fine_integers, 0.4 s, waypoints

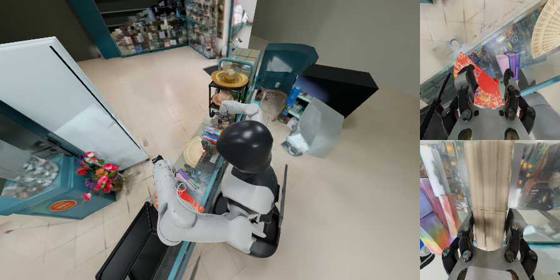R 395 -630 27, 18 -1 -98, 0 -100 1, 72. L 512 105 158, 30 -18 -94, -50 -86 1, 60. Camera 84 307 1041, 25 -54 -80, -91 -41 -1
39538,-63005,2689,31218,84,2757,7152,51213,10459,15826,28972,-7808,5152,5956

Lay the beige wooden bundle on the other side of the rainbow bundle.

39809,-63009,2879,31201,110,2815,3071,51197,10437,15818,28984,-7814,5141,6027
